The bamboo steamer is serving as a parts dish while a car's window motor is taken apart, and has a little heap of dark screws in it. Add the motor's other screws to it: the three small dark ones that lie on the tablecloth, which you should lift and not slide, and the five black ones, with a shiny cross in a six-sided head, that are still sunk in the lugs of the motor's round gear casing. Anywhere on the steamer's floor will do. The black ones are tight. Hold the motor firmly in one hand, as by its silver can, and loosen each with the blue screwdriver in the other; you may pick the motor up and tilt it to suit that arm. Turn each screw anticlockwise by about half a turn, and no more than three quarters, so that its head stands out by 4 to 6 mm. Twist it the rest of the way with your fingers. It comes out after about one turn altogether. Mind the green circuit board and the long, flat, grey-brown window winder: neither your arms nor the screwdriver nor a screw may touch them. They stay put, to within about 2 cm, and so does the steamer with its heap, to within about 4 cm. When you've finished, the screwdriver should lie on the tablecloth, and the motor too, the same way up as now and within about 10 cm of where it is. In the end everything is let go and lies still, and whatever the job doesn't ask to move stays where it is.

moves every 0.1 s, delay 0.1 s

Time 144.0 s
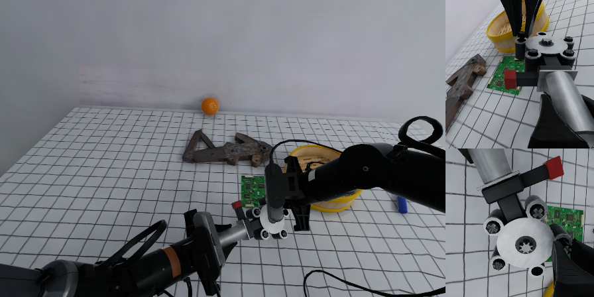C543 R533599316467588535497462592011 L511607300573542554535545418029

R506483493 L498504500
R504487496 L498504500
R503491498 L498503500
R502492499 L498503500
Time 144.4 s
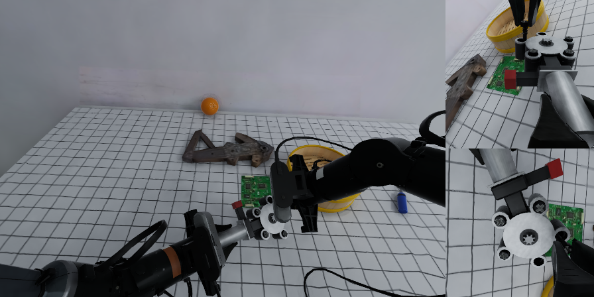C543 R534596314467588534497463593011 L511607300573542554535545418029

R502492499 L499503499
R502492499 L499503499
R501493500 L499503499
R501495501 L499502499
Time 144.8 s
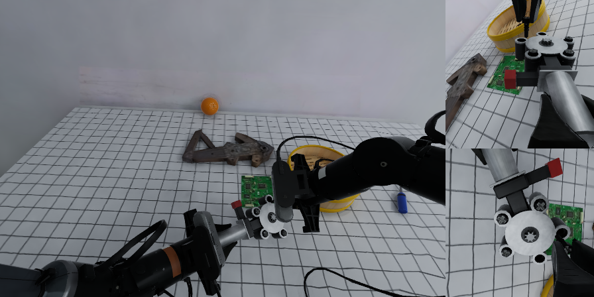C543 R535595313467588534497463593011 L511607300573542554535545418029

R500497501 L499502499
L499502499
L499502499
L500502499
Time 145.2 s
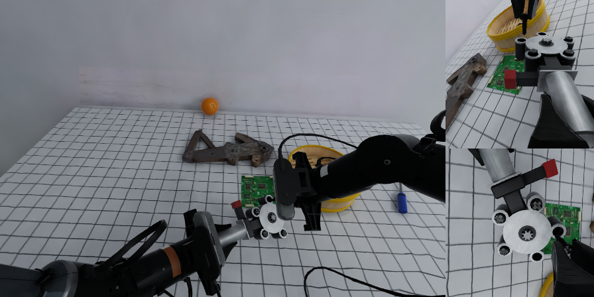C543 R535594314467588534498463593011 L511607300573542554535544418029

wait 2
R514502504496511501490
R528504509492522502490
R546506518487539503490
R557509525484550504490
R560510534483557505490
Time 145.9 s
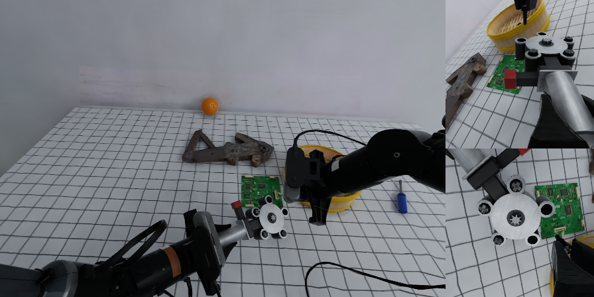C543 R547595318475590535534474590011 L511607300573542554535544418029

R560514540482559505490
R554516546483558506490
R549516551484558507490
R540516557487554507490
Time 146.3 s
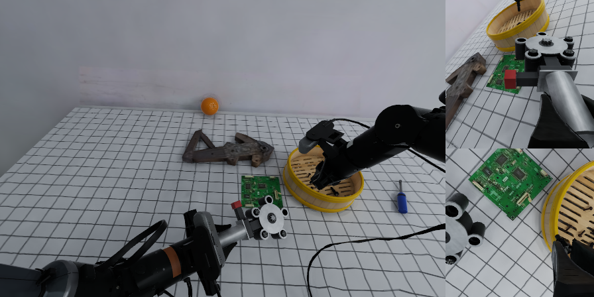C543 R566597334490595530586493551011 L511607300573542554535544418029

R533516560489552507490
R523518557493547507490
R517519552495544507490
R511526540497529504490
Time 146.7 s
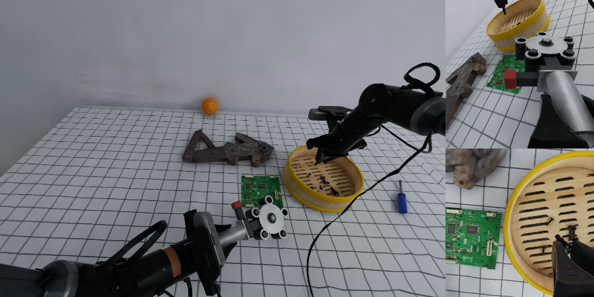C543 R574601354496597525600505496011 L511607300573542554535544418029

R508533530498516502490
R505534517499506500490
R504531511
R503520507501500498514
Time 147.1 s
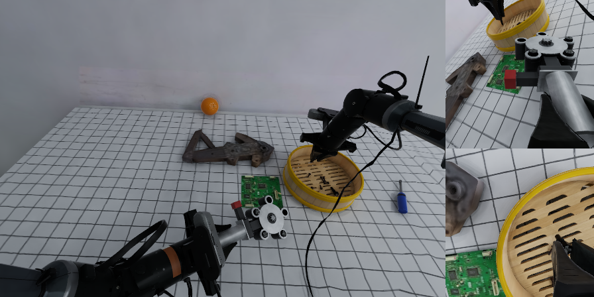C543 R576610361498597523598507481011 L511607300573542554535544418029

R502513504500500498509
R502509502500500499505
R502508501
R502507501
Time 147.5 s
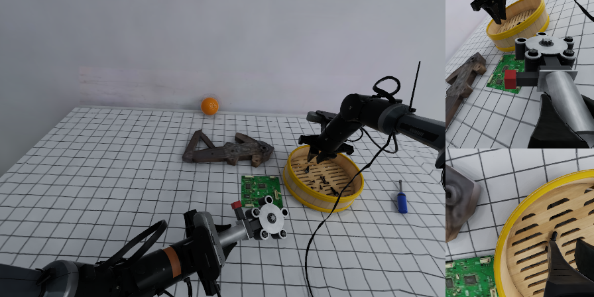C543 R576612361498597524598507481020 L511607300573542554535544418029

R502507501
R501506501
R501505500
R501504500
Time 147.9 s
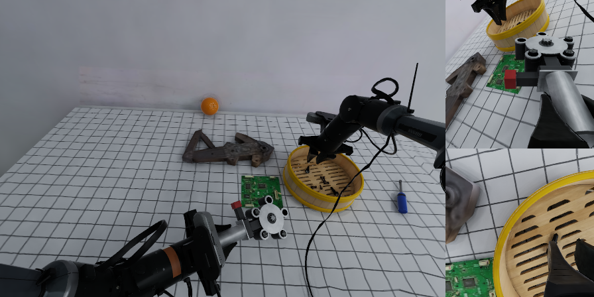C543 R576613361498597524598506481020 L511607300573542554535544418029

hold
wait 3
R499489498
R498478496
R490473480499510503500
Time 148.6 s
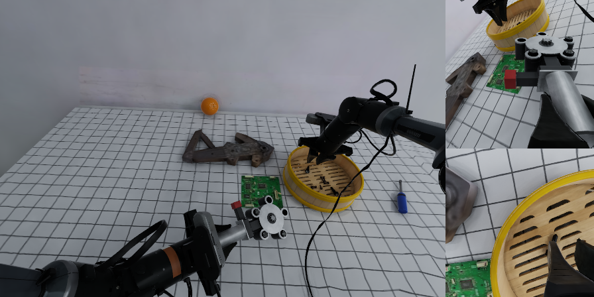C543 R577613361499597523598506481020 L511607300573542554535544418029

R481469464498521507500
R471477445498532512500
R463488433497537514500
R460494430499539517500
